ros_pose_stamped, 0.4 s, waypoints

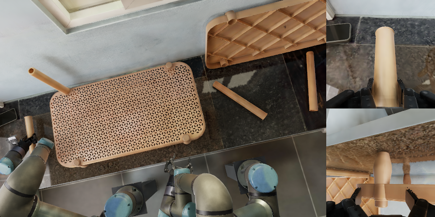R 161 5 117, 84 -42 -35, 43 90 -3, 76. L 461 849 58, 57 2 -82, 3 -100 0, 41. Camera 140 -49 1546, 20 7 -98, -21 -97 -11
right_pose: {position: {x: 0.1613, y: 0.0053, z: 0.1167}, orientation: {x: 0.174, y: 0.803, z: -0.140, w: 0.552}}
right_gripper: {position: 0.0758}
left_pose: {position: {x: 0.4610, y: 0.8489, z: 0.0585}, orientation: {x: -0.953, y: -0.015, z: -0.302, w: 0.006}}
left_gripper: {position: 0.0411}

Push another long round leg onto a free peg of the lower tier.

right_gripper: {position: 0.0763}
left_pose: {position: {x: 0.3991, y: 0.8442, z: 0.1380}, orientation: {x: -0.927, y: -0.233, z: -0.287, w: -0.060}}
left_gripper: {position: 0.0017}
